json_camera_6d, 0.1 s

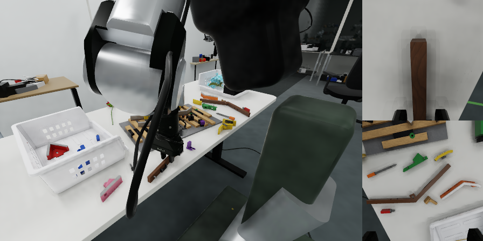R 226 -373 963, -15 90 40, -43 -43 79, 91. L -51 136 622, 1 88 48, 86 24 -45, 29. Camera 447, 0 -88 -48
{"right": {"position": [0.226, -0.373, 0.963], "rotation": [-0.887, 0.053, -0.458, -0.435, -0.429, 0.792], "gripper": 0.091}, "left": {"position": [-0.051, 0.136, 0.622], "rotation": [0.514, -0.415, 0.750, 0.858, 0.244, -0.453], "gripper": 0.029}}

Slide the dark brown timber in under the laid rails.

{"right": {"position": [0.226, -0.373, 0.963], "rotation": [-0.887, 0.052, -0.459, -0.435, -0.429, 0.792], "gripper": 0.091}, "left": {"position": [-0.052, 0.142, 0.626], "rotation": [0.516, -0.416, 0.749, 0.856, 0.247, -0.454], "gripper": 0.028}}
